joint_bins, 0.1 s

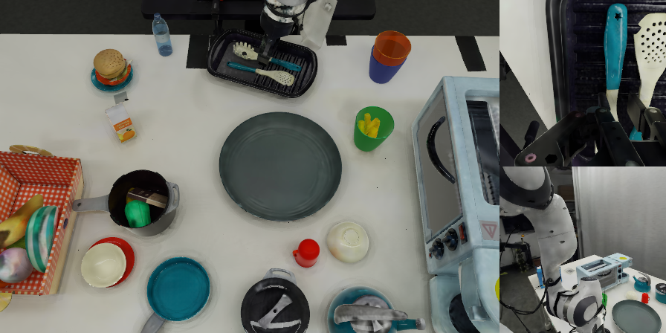R joints 36 18 -27 -160 -9 171 127, 338 13 23, -7 -17 -98, 95 -32 -1, 26. Camera 1029 -25 826, -45 0 -89, 0 100 0

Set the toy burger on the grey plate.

136 106 108 127 102 109 142 76
